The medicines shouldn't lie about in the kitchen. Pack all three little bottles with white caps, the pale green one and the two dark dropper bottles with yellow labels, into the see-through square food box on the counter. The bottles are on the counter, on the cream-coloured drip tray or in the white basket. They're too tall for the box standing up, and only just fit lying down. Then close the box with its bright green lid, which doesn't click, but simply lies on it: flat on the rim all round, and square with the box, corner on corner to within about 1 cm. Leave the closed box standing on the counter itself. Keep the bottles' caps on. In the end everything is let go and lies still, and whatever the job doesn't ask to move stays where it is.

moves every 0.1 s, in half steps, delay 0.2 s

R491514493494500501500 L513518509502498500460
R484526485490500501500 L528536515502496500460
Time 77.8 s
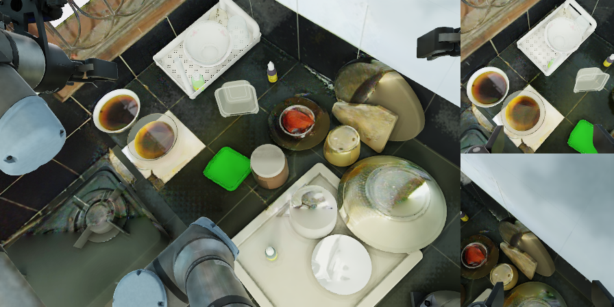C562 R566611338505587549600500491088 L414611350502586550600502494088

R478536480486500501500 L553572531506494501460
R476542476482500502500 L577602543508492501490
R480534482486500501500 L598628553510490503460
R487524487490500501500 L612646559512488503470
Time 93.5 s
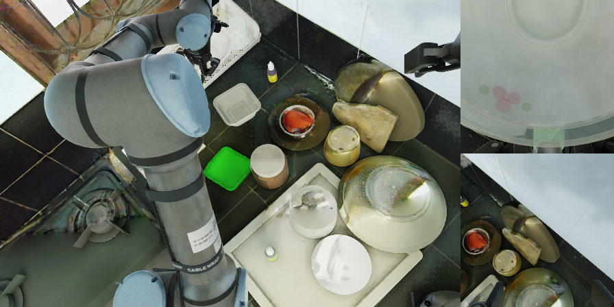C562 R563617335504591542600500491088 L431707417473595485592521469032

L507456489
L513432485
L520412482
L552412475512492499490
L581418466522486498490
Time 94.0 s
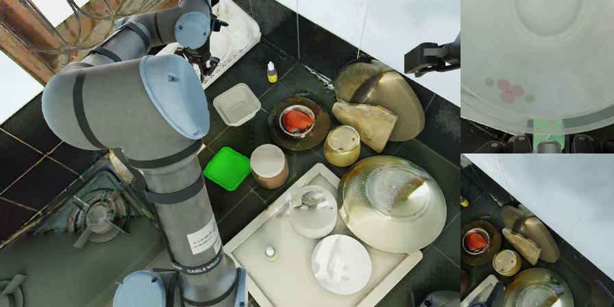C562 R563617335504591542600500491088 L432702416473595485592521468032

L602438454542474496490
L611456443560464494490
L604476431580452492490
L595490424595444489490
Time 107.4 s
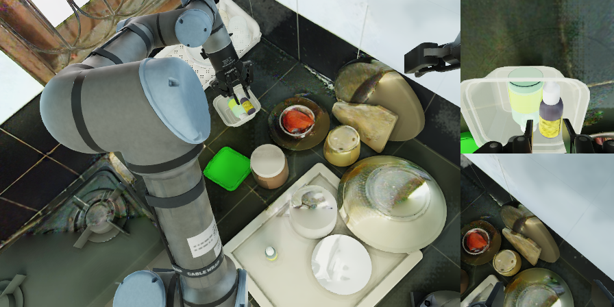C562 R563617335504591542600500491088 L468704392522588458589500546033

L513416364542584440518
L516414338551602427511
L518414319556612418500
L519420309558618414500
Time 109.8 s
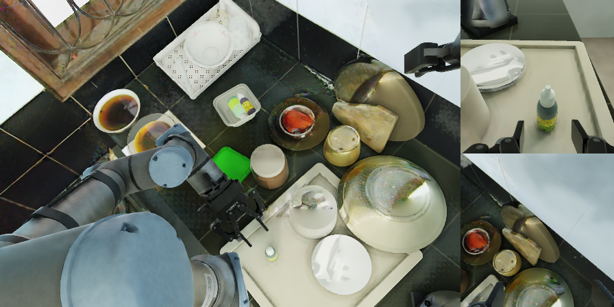C562 R563617335504591542600500491088 L477702290552559438424499435051

hold
hold
hold
L513512485
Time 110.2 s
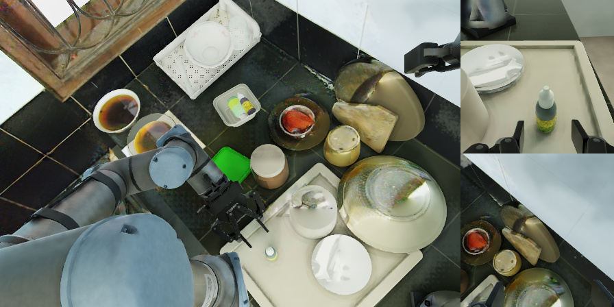C562 R563617335504591542600500491088 L477702290552559438423500436051

L523524470
L532532461
L536536456
L534536458
L532534461
L523526472498500500460
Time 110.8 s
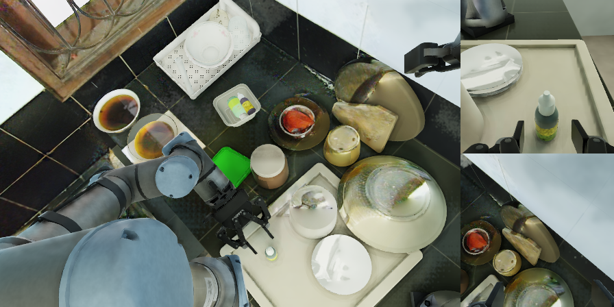C562 R563617335504591542600500491088 L480706285552559438423500436051

L516518480498500500460
L509510489498500500460
L505504493
L504502496500500500460
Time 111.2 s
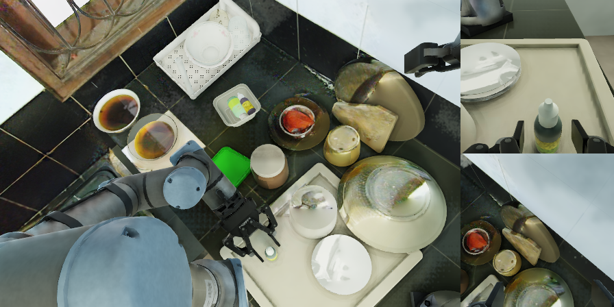C562 R563617335504591542600500491088 L483709282552559438423500436044

L502500498500500500471
L502500498500500500475
L500500498500500500475
L496478504500500500475
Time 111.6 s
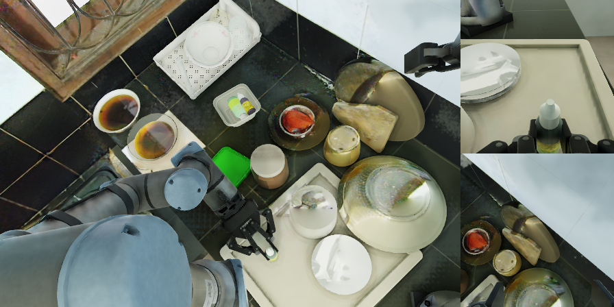C562 R563617335504591542600500491088 L483709282552559438423500436026

L491456511
L484434522502500502490
L479418534504500504490
L473418569519502514490
L468422602532504523490
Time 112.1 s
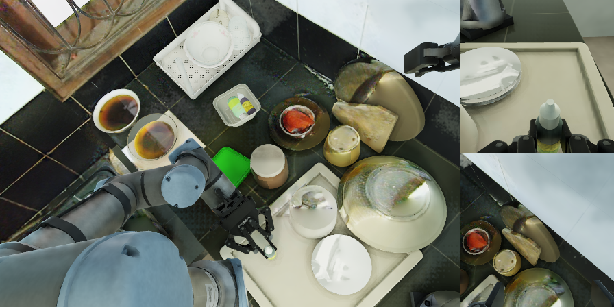C562 R563617335504591542600500491088 L482704283552559438423500436026

L462428644548506533490
L457432675560508542490
L453436698569508547490
L453438712575510549490
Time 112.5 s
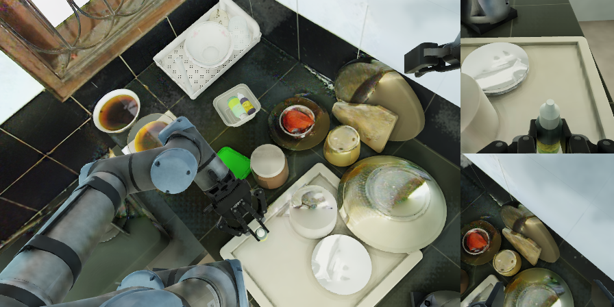C562 R563617335504591542600500491088 L478695296544572446422501437026

L451446718577510551490
L452452722580510552490
L452468724582510552490
L452482726582510552490
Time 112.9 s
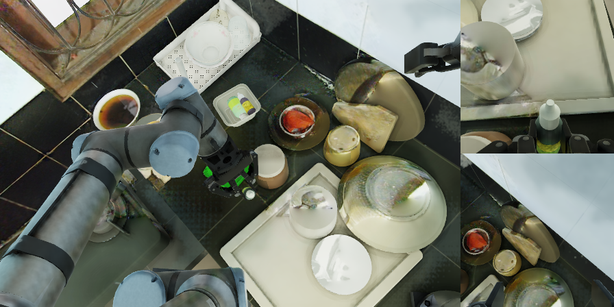C562 R563617335504591542600500491088 L472689321525592471419503442026

L452500726582508552490
L452514728582508552490
L452526726582508552490
L452534726582508552490
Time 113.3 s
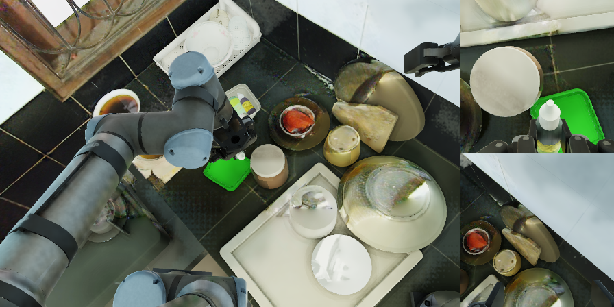C562 R563617335504591542600500491088 L466688348502600503415504447026

L453540714577508551490
L454540704573508549490
L465544654556506539490
L475548611541504528490
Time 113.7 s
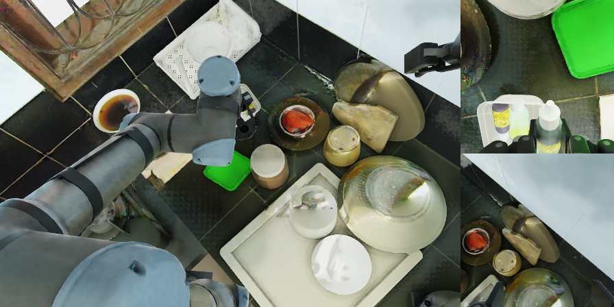C562 R563617335504591542600500491088 L460692375482592536413502451026

L486536566526504518490
L494526537515502509490
L498514518507502505490
L499508506
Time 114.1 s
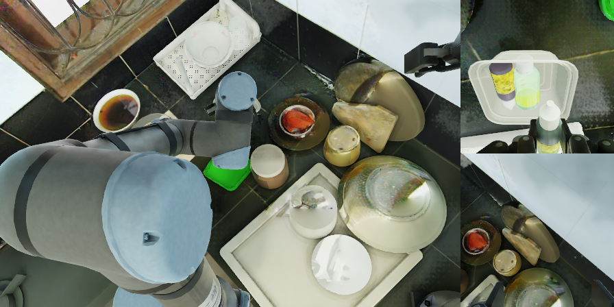C562 R563617335504591542600500491088 L457697388473582551412500453026

L500506502
hold
hold
hold
